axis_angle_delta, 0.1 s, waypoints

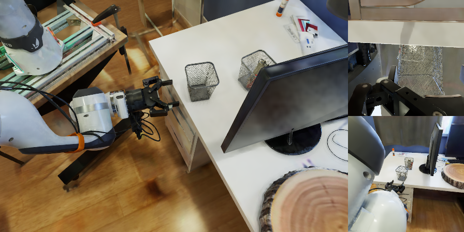R 404 236 32, 57 82 -1, -82 57 -1, 88. Camera 680 -92 681, -30 35 -89, 75 67 1

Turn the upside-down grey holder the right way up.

position: -0.9 -1.0 0.6; rotation: 0.55 -0.51 -0.67 0.9
